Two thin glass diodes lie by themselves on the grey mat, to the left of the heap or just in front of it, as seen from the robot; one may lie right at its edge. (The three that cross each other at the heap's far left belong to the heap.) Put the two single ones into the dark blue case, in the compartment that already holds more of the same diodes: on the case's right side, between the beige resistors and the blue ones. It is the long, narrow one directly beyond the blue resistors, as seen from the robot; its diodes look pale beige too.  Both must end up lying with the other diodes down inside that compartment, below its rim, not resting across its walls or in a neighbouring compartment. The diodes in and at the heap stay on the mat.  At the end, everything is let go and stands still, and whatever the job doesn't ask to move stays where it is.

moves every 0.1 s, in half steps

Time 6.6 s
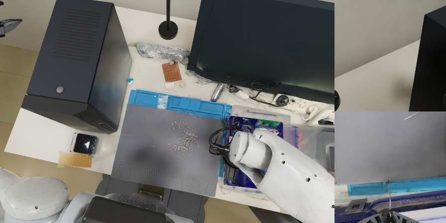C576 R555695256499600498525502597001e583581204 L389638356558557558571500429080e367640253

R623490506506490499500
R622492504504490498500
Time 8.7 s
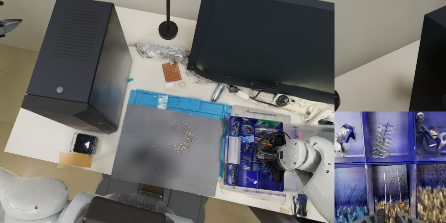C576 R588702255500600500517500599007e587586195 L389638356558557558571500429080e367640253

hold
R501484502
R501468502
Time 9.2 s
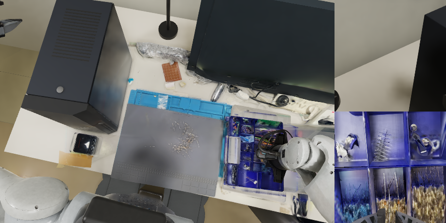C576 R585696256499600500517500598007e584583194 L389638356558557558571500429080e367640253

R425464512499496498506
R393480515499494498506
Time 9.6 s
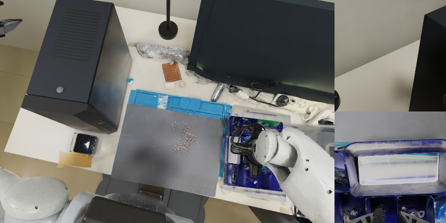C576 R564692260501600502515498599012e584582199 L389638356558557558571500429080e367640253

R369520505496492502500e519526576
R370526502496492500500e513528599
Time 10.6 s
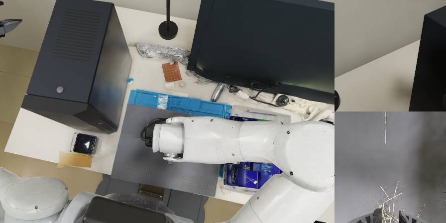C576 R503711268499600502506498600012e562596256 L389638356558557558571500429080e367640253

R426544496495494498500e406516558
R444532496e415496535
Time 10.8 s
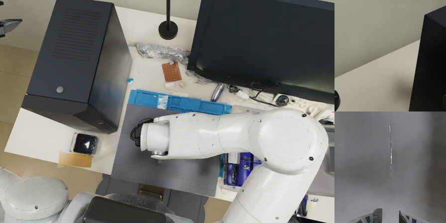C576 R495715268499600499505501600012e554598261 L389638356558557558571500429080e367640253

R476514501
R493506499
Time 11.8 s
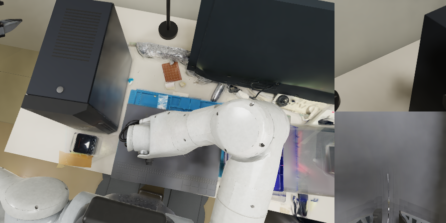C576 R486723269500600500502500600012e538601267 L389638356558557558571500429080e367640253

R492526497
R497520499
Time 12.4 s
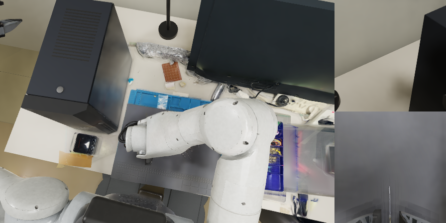C576 R485727268500600499501501600009e534602268 L389638356558557558571500429080e367640253

R502504499500500500488
R502504504
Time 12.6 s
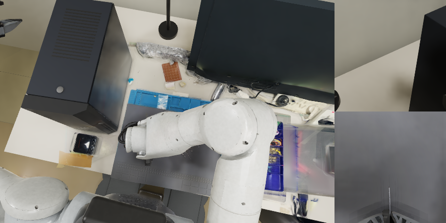C576 R485727268500600499501501600000e534602268 L389638356558557558571500429080e367640253

R502504504
R502504504
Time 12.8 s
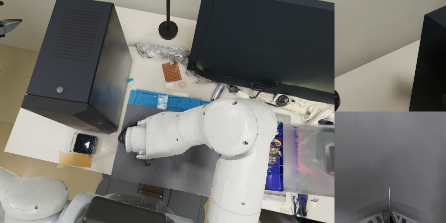C576 R485727268500600499501501600000e534601268 L389638356558557558571500429080e367640253

R502504504
R502494504
R502486504
R502466504
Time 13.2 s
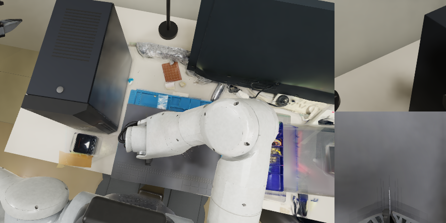C576 R485725268500600499501501600000e534600267 L389638356558557558571500429080e367640253

R501452502
R500468504
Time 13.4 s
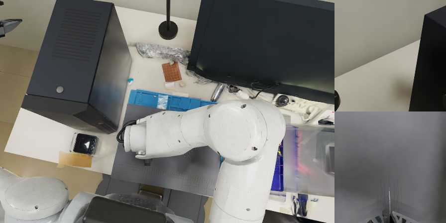C576 R485721268500600499501501600000e535597266 L389638356558557558571500429080e367640253

R502488504e496484493
Re494490497
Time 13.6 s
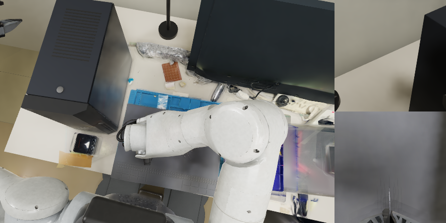C576 R485720269500600500501500600000e535596265 L389638356558557558571500429080e367640253

hold
hold
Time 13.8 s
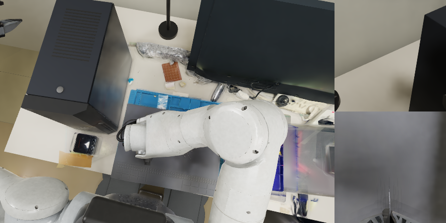C576 R485720269500600500501500600000e535595265 L389638356558557558571500429080e367640253

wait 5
R515474499
R530448498
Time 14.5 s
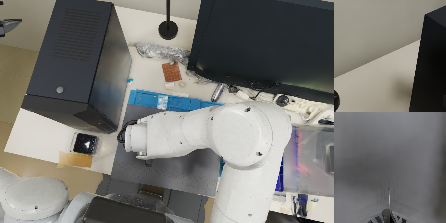C576 R487717267500600498501502600000e537592263 L389638356558557558571500429080e367640253

R556422503503504501500
R575410501504508500500
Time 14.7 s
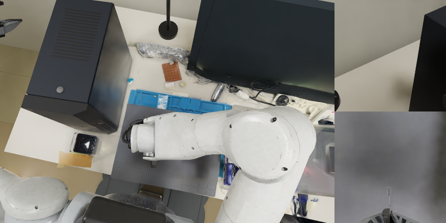C576 R494710266500600498502502600000e543586257 L389638356558557558571500429080e367640253

R593414501504510500500e583422407
R604424500505510502500e585434395
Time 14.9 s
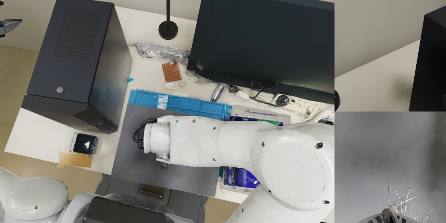C576 R504702264501600498504502600000e551579248 L389638356558557558571500429080e367640253

R613442500505508502500
R616454498505508502500
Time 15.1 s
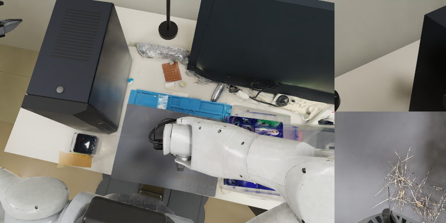C576 R513698264501600498505501600000e558575240 L389638356558557558571500429080e367640253

R617468495504510503500
R616478494504510503500
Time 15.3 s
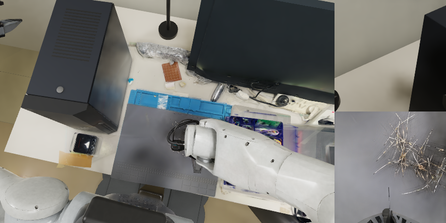C576 R529695262501600498509502600000e567573227 L389638356558557558571500429080e367640253

R618488493504510503500
R618492493504510503500e560516399
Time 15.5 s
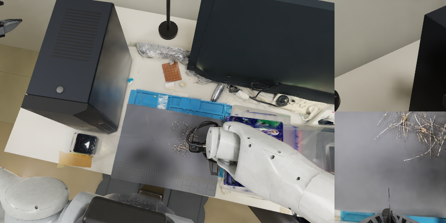C576 R542695260501600498511502599000e573574218 L389638356558557558571500429080e367640253

R618492493504510503500e549520404
R615494496506510503500
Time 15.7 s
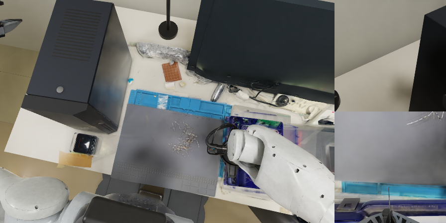C576 R554695258500600498514502599000e577575209 L389638356558557558571500429080e367640253

R619494499505508502500
R622494495504508500500
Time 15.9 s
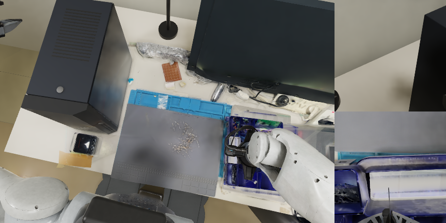C576 R567695257500600498516502599000e578576202 L389638356558557558571500429080e367640253

R615494496504508500500
R605494495504506500500e515516463
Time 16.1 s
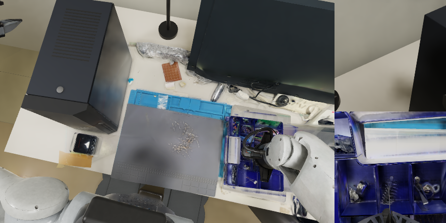C576 R575694256499600499518501598000e579576199 L389638356558557558571500429080e367640253

R582496498e516518474
R557498502
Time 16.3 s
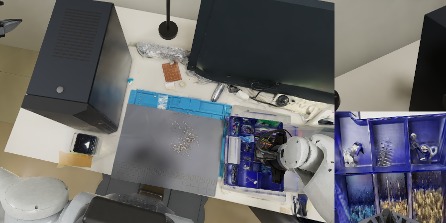C576 R586694255500600500519500598000e580578196 L389638356558557558571500429080e367640253

R529500503
R510500502
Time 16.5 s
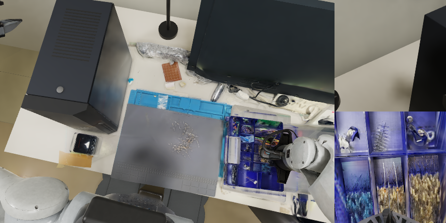C576 R588694255500600500519500598000e580578196 L389638356558557558571500429080e367640253

hold
hold
R500514500
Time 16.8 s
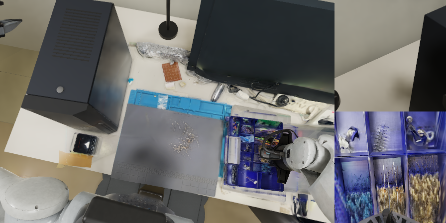C576 R588694255500600501519499598000e581578196 L389638356558557558571500429080e367640253

R500528500
R499534498
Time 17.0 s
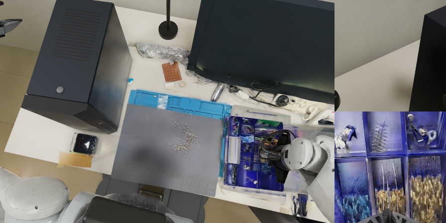C576 R588696255500600501519499598000e581579196 L389638356558557558571500429080e367640253

R499532498
R500524500
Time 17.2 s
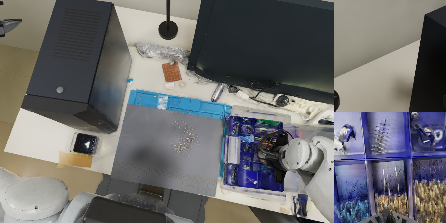C576 R588700255500600500519500598000e583581198 L389638356558557558571500429080e367640253

R500518500
R499512503500500500514
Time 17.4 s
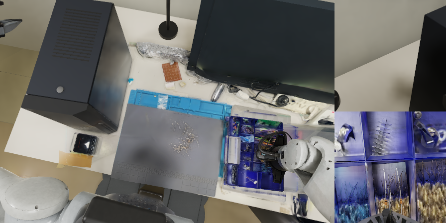C576 R588701255500600500519500598000e584582198 L389638356558557558571500429080e367640253

R499506503500500500508
hold
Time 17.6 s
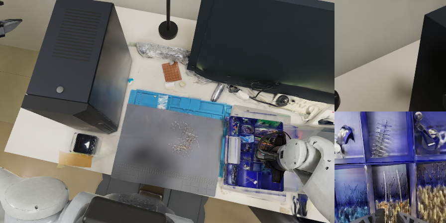C576 R588702255499600500519500598008e584582199 L389638356558557558571500429080e367640253

hold
hold
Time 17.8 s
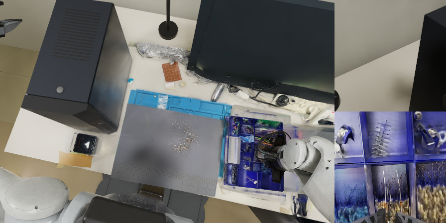C576 R588702255500600500519500598007e584582199 L389638356558557558571500429080e367640253

hold
hold
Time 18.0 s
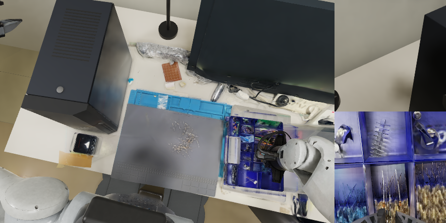C576 R588702255500600500519500598007e584582199 L389638356558557558571500429080e367640253

hold
R500484500
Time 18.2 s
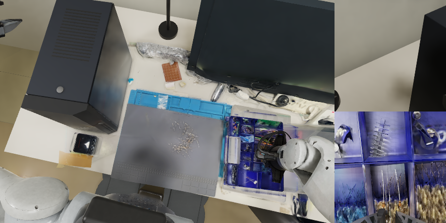C576 R588701255500600500519500598007e584582198 L389638356558557558571500429080e367640253

R500468500
R503448501
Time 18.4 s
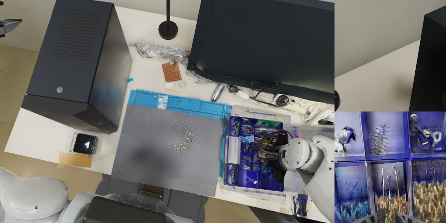C576 R588698255499600500519500598007e582580197 L389638356558557558571500429080e367640253

R503434501
R504430503501500497540
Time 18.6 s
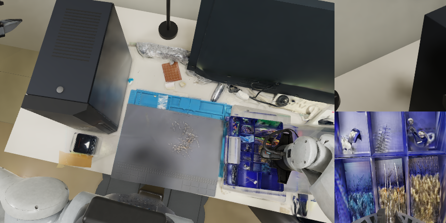C576 R588691255499600500519500598014e580578195 L389638356558557558571500429080e367640253

R504434503501500497540
R501454502502500499540
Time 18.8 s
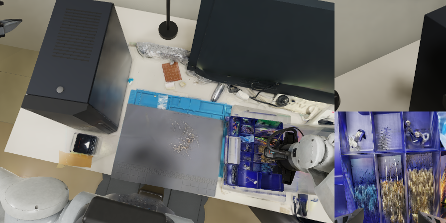C576 R588687255499600499519501598040e577576193 L389638356558557558571500429080e367640253

R504468503502500499540
R502484499500500500527
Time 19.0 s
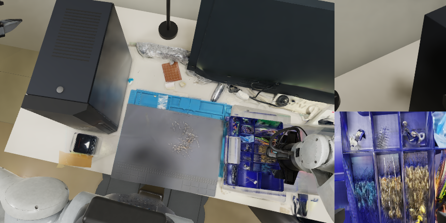C576 R588683255500600500519500598073e576575191 L389638356558557558571500429080e367640253

R502494499499500498511
hold
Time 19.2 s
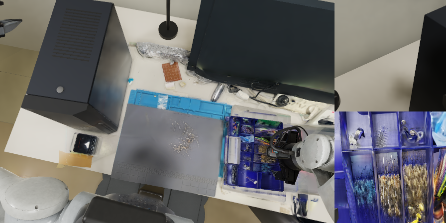C576 R588683256500600500519500598079e576574191 L389638356558557558571500429080e367640253

Re504504495
Re504504495
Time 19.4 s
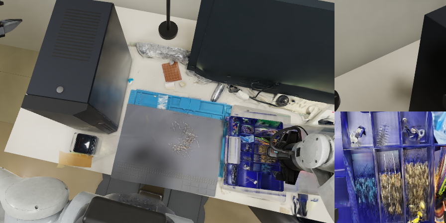C576 R589683255501600500519500598079e576574191 L389638356558557558571500429080e367640253

hold
hold
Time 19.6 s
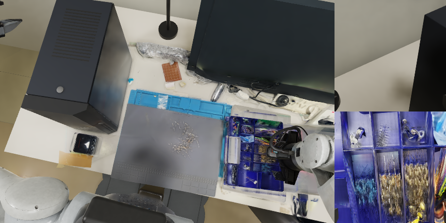C576 R589683255500600500519500598079e576575191 L389638356558557558571500429080e367640253

hold
hold
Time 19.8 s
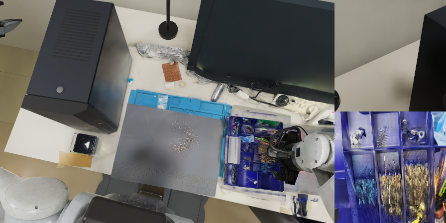C576 R588683255500600500519500598079e576575191 L389638356558557558571500429080e367640253

hold
hold
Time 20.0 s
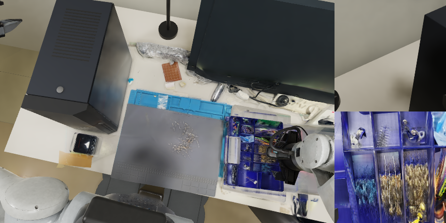C576 R588683255500600500519500598079e576575191 L389638356558557558571500429080e367640253

hold
hold
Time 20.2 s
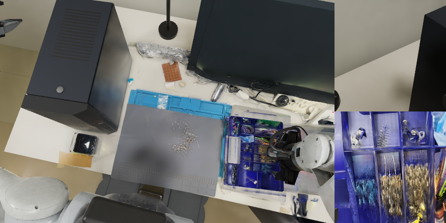C576 R588683255500600500519500598079e576575191 L389638356558557558571500429080e367640253

hold
hold
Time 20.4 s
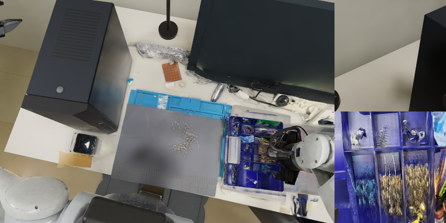C576 R588683255500600500519500598079e576575191 L389638356558557558571500429080e367640253

hold
hold
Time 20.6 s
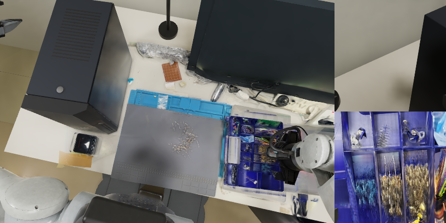C576 R588683255500600500519500598079e576575191 L389638356558557558571500429080e367640253

done
